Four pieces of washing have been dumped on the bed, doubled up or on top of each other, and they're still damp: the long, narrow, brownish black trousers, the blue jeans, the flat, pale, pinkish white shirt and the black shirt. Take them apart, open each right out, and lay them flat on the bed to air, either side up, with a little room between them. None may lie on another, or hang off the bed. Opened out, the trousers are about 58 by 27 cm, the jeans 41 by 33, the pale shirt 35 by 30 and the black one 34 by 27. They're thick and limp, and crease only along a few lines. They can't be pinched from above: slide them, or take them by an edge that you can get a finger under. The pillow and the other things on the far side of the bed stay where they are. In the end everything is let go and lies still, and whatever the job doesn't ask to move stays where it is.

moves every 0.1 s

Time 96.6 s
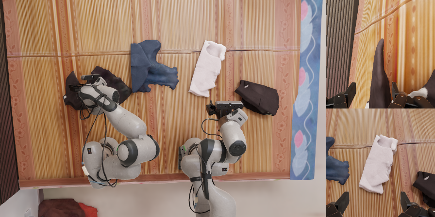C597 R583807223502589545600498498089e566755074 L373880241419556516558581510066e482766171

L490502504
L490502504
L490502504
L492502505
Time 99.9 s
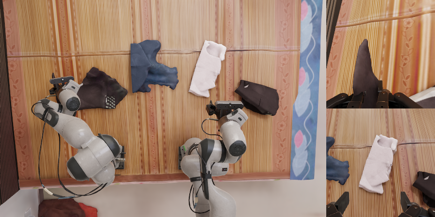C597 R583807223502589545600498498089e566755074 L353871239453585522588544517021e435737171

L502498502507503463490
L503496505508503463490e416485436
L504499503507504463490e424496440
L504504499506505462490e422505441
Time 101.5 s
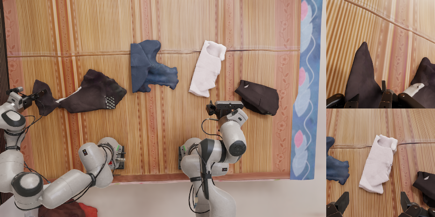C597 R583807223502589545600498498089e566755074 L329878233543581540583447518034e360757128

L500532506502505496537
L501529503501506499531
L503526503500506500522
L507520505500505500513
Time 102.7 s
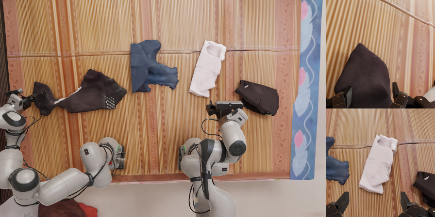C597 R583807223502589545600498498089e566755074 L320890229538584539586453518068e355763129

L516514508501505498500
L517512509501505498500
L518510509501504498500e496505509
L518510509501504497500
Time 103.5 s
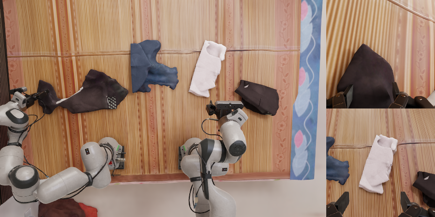C597 R583807223502589545600498498089e566755074 L324894232540584537587452514068e353765132

L502499500
L500498498
L499497498
L500497499
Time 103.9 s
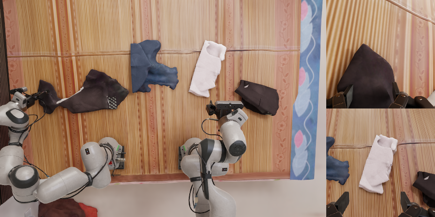C597 R583807223502589545600498498089e566755074 L324894232541583538586451514068e353765132

L500497499
L500497499
L500497499
L500497499
L501497500
L501498500
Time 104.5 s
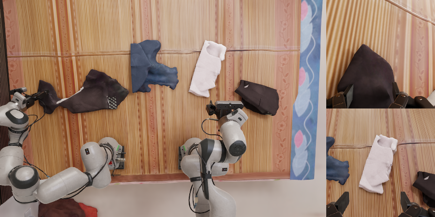C597 R583807223502589545600498498089e566755074 L324894232541583538586451514068e353765131

hold
hold
hold
R513508499500496496500 L489497497499500503500
R526515498499491492500 L478495496498500506500
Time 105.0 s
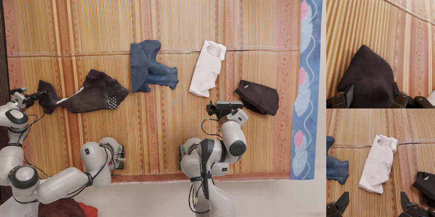C597 R584808223503589545600497500089e566755074 L323893232541583539586451514068e353765131

R534520498499489490500 L472493495498501508500
R540524498500487488500 L472487494496501511500
R543526499500486487500 L474482494495501513500
R540525499500486487500 L479481494494501514500
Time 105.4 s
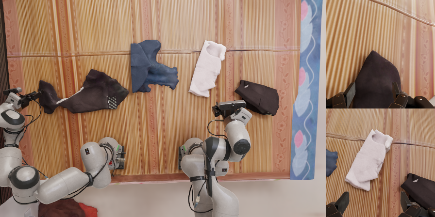C597 R595814222507590544598486512089e566754075 L316889231535586538589457515068e356762132

R540526499500486487500 L485475496493501517500
R541526499500485487500 L491471498492500519500
R539525499500486487500 L497472497492500519500
R540526499500486487500 L505469497490499521500
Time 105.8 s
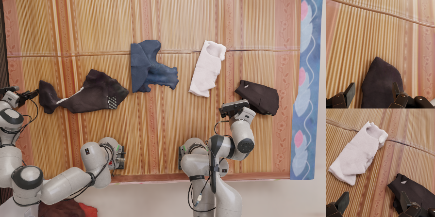C597 R606822221512589544594475525089e566752077 L313880233523591535595470514068e363754135

R540528499500485487500e504489511 L510466496489498522500
R537526499500486487500e506489512 L512467495490498521500
R538528498500486487495 L514464494489498522500
R538529499500485487495 L514462493489498523500e578455533
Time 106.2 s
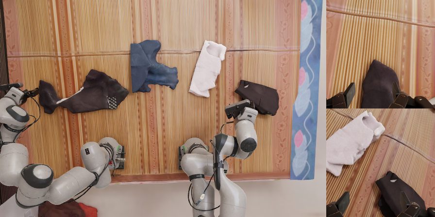C597 R617829220517587545586464537086e567749080 L316869235508595529598488514068e376742140

R536528499500486488500 L513464493490497522500e577461532
R537530498500486487500 L509475492492497517500
R538532499499485486500 L504485491495496512500
R535530499499486487500 L500494491498496507500
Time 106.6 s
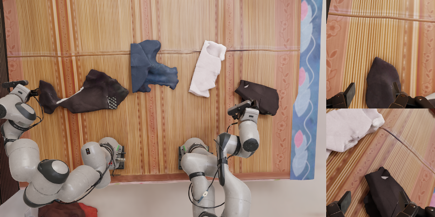C597 R627837220521585548575455548084e569743087 L320861234494597521599503514068e390735146

R535533498499486487500e518473544 L498499494500496504500
R536535499499485487500e522472553 L498501497501496503500
R534533499499486488500 L497502499502497503500
R535535500498486487500 L498501499501497502500
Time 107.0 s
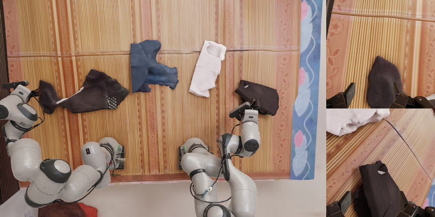C597 R634845219523583551564448556084e573737097 L319861234492597522599504516068e392734147

R537536501498485486500
R535535502497486486500
R535541500496486485500e525482621
R533542501496486485500
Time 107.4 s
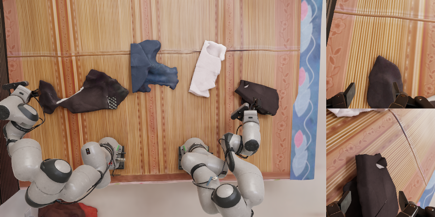C597 R643854219527580554547440565084e580730122 L319861233491597522598505518068e393734147

R529543501496486487500
R522536502497490491500
R518531504498492492500
R516524505499493492500
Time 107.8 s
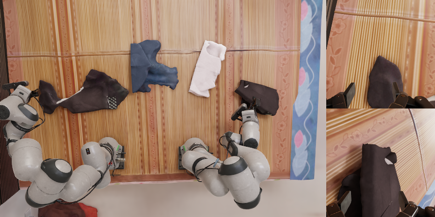C597 R648865218528579554535439571084e587731147 L319861233491597522598506518068e393734147

R514520504500493493500
R512516503501494493500
R512511501502495494500
R511508501503496494500e533509479
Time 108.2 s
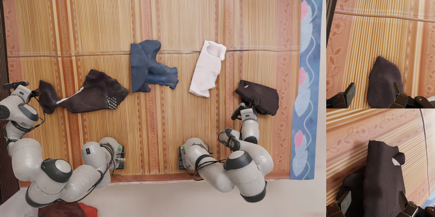C597 R650871219528580554528440574084e594734151 L319861233491597522598506518068e393734147

R510507502503496494500e535510473
R508507502503496494500e537512467
R506508501503496494500e539514463
R504506500503497495500e536514462
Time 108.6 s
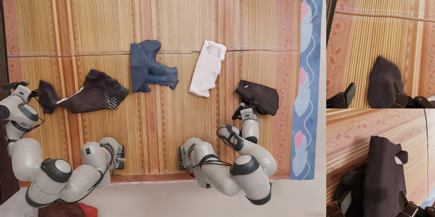C597 R652874219529578555524438575084e601736145 L319861233490597522598506517068e393734147

R502503500503498496500e528511469
R502500500503499497500
R501498500502499498500
Re503502496
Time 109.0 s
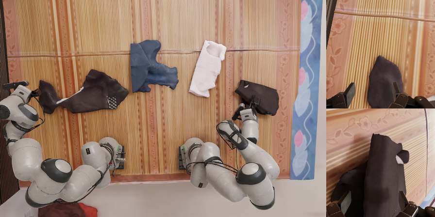C597 R652874219530577557522437574084e608739138 L319861233490597522598506517068e393734147

R499498499e499499502
R499498499e496498505
R500498499
R499498499
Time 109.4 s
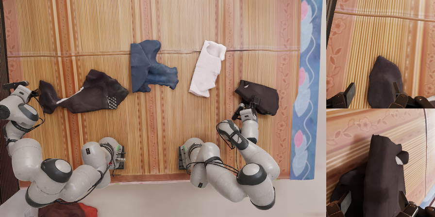C597 R652874220530577557521436574084e608739137 L319861233490597522598506517068e393734147

R500498498
R501498498
R502498498
R503497499
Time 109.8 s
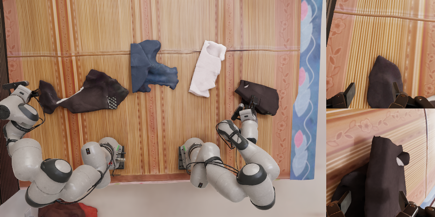C597 R652875219530577557521437574084e608739137 L319861233491597522598506517068e393734147

R503497499
R502497500
R502497500
R501497501
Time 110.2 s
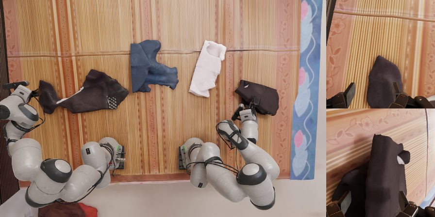C597 R652874219530577557521437574084e608739137 L319862233491597522598505517068e393734147

R500497501e496498504
R500498501
R500498501
hold
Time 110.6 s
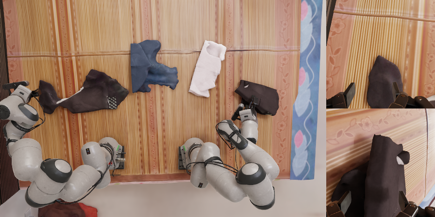C597 R652874219530577557520437575084e608739138 L319862233491597522598505517068e393734147

hold
hold
R507500508
R514501516500501501500
R519502523
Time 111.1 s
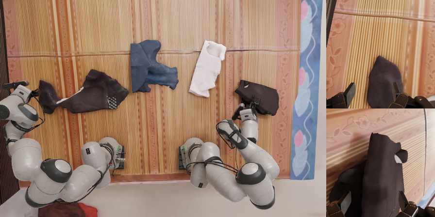C597 R654873220532576557520436574084e607739139 L319861233491597522598506517068e393734147

R522504528498500501500
R519507528496500503500
R515511527495499504500
R510514519495499505500
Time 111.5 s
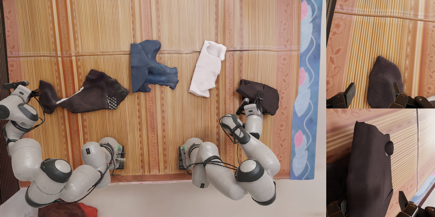C597 R660870228535574557520435573084e607739142 L319861233491597522598505517068e393734147

R508514517494499504500
R506514514494499504500
R505514513494499504500
R503514510494498504500
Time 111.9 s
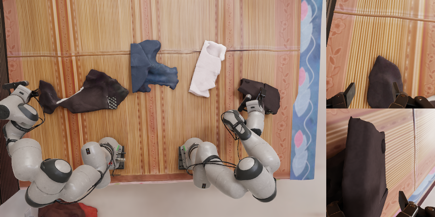C597 R662869232537574556521435573084e607739145 L319861233491597522598505517068e393734147

R503510510493499503500
R503507512492499503500
R502508510493499503460
R500509506493498503460
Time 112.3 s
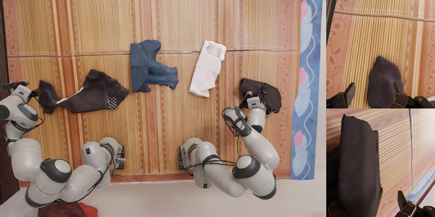C597 R664867236538574555521435573076e605738148 L319861233491597522598505517068e393734147

R499512500493498504460
R498515497493498504460
R498516497494498505460
R498516497494498505460
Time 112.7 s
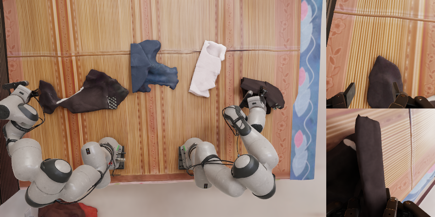C597 R664867236538575554521436574034e604738149 L319861233491597522598505517068e393734147

R497515498495498505461
R497512499496498504471
R497509499497499503478
R497507499498499502479
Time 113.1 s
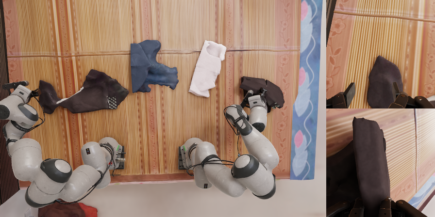C597 R664869236536578552522439576021e604738149 L319861233491597522598505517068e393734147

R497506499499499501479
R496506499
R496506498
R496506498
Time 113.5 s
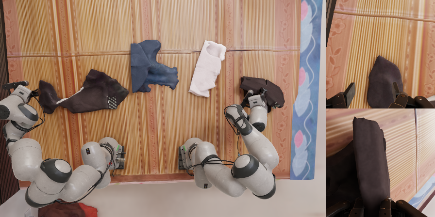C597 R664869236536578552521440577021e604738149 L319861233491597522598505517068e393734147

R496506499
R496505499
R496505499
R497505499
R497504499
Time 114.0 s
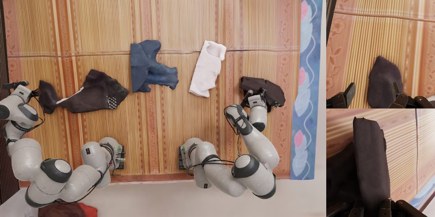C597 R664870236535578552521440577021e604738149 L319861233491597522598505517068e393734147

R498503499
R498502499
hold
hold
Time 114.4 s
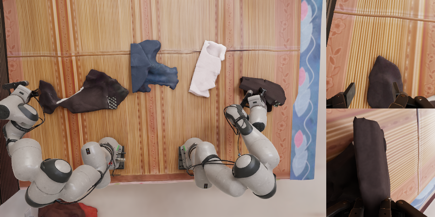C597 R664870236534579551522440577021e605739149 L319861233491597522598505517068e393734147

hold
hold
R501496504492500502490
R502493509485500504490
